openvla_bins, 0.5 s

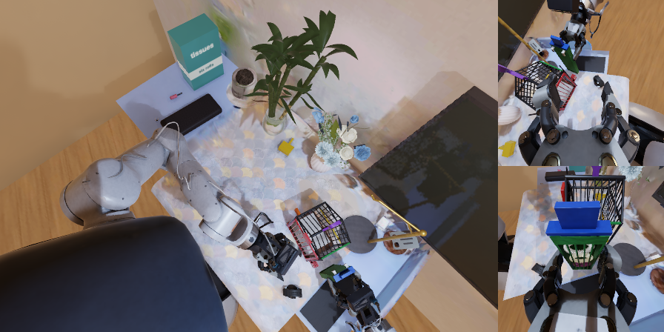R 283 341 769, -41 -66 63, 89 -43 13, 68. L 115 278 692, 76 59 29, -58 81 -14, 76. Camera 1020, 0 -36 -93

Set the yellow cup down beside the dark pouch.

137 108 144 127 124 130 109 123 94 171 118 112 81 161
